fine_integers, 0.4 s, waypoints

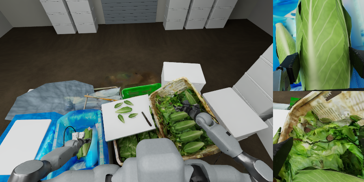R 541 -316 670, 79 23 -57, 29 -96 1, 100. L 328 515 480, 41 3 -91, 6 -100 -1, 66. Camera -46 71 1622, 62 -2 -78, -5 -100 -1
54144,-31596,66969,-26461,-4058,-13868,10040,32759,51501,47954,-30499,-962,-6631,6583

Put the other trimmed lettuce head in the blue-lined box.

54144,-31596,66969,-26461,-4058,-13868,10040,32326,52991,36325,-29660,-5110,-6264,5944
